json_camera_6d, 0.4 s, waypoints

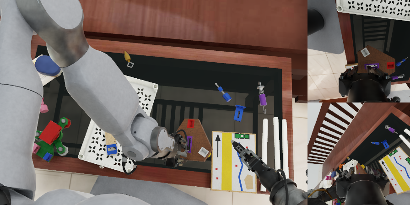R 228 119 935, -40 -48 78, 61 50 62, 38. L 100 160 1038, 44 26 86, 16 -96 22, 28. Camera 1193, 0 -29 -96
{"right": {"position": [0.228, 0.119, 0.935], "rotation": [0.687, -0.721, -0.093, 0.608, 0.500, 0.617], "gripper": 0.038}, "left": {"position": [0.100, 0.160, 1.038], "rotation": [-0.883, -0.041, 0.467, 0.158, -0.964, 0.215], "gripper": 0.028}}

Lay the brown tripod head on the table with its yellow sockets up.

{"right": {"position": [0.220, 0.111, 0.942], "rotation": [0.840, -0.527, 0.129, 0.189, 0.508, 0.840], "gripper": 0.037}, "left": {"position": [0.120, 0.118, 1.004], "rotation": [-0.648, 0.040, 0.760, 0.117, -0.982, 0.151], "gripper": 0.000}}
